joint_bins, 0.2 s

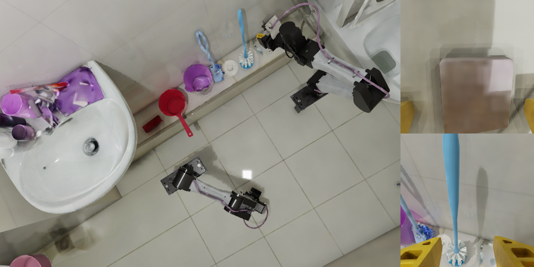R joints 14 52 28 -6 0 0, 304 -274 423, 84 21 -49, 25 -97 0, 44. L joints -149 206 113 15 4 0, -310 178 -220, -21 -5 -98, -50 86 7, 93. Camera -105 62 1665, 16 8 -98, -53 -83 -16

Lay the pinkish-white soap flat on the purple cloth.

128 128 128 128 128 128 121 127 133 136 126 126 127 254
